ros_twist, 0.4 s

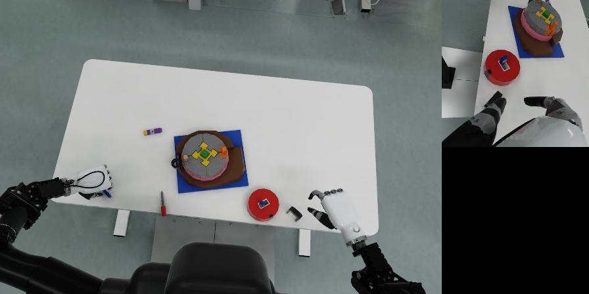R 297 -282 175, 26 64 -72, 94 0 34, 22, tips 12 128 187, 15 171 205, -4 127 155, -24 136 149, -45 144 144. L 310 372 18, -20 -23 -95, 74 -67 0, 21, tips 14 109 200, 11 165 214, 23 124 157, 41 135 149, 59 146 140. Camera 66 -23 1223, 34 1 -94, 9 -100 2

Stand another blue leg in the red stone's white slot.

right_twist: {linear: {x: 0.000, y: 0.000, z: 0.000}, angular: {x: 0.00, y: 0.00, z: 0.00}}
right_gripper: {position: 0.026}
right_thumb: {thumb_x: 0.000, thumb_y: 0.000, thumb_z: 0.000}
right_index: {index_x: 0.000, index_y: 0.000, index_z: 0.000}
right_middle: {middle_x: 0.000, middle_y: 0.000, middle_z: 0.000}
right_ring: {ring_x: 0.000, ring_y: 0.000, ring_z: 0.000}
right_little: {little_x: 0.000, little_y: 0.000, little_z: 0.000}
left_twist: {linear: {x: -0.003, y: -0.003, z: -0.014}, angular: {x: 0.00, y: 0.00, z: 0.00}}
left_gripper: {position: 0.019}
left_thumb: {thumb_x: 0.000, thumb_y: 0.000, thumb_z: 0.000}
left_index: {index_x: 0.000, index_y: 0.000, index_z: 0.000}
left_middle: {middle_x: 0.000, middle_y: 0.000, middle_z: 0.000}
left_ring: {ring_x: 0.000, ring_y: 0.000, ring_z: 0.000}
left_little: {little_x: 0.000, little_y: 0.000, little_z: 0.000}
